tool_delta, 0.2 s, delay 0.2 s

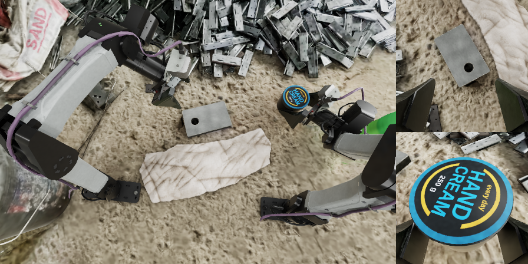R 314 652 297, -69 14 71, 72 2 69, 84. L -62 510 274, 77 60 -21, -26 -1 -97, 87. Camera 718, -3 96 28, 100 3 0

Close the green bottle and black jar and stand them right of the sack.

R479507498490501501489 L500500500500500500501
